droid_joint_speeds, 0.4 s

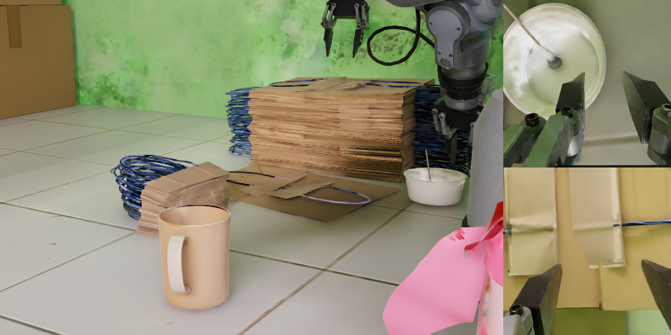R joints 13 57 -78 31 29 24 -72, 583 -322 227, -8 33 -94, 97 26 0, 58. L joints 24 -66 82 -100 -40 37 -22, 192 -118 82, 18 -48 -86, -98 -9 -16, 27. Camera -311 948 341, 65 -72 -23, -74 -67 0

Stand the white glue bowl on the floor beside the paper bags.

[0.00, 0.00, 0.00, 0.00, 0.00, 0.00, 0.00, 0.42, -0.08, 0.08, 0.04, -0.17, -0.08, 0.04, -0.07, 0.72]
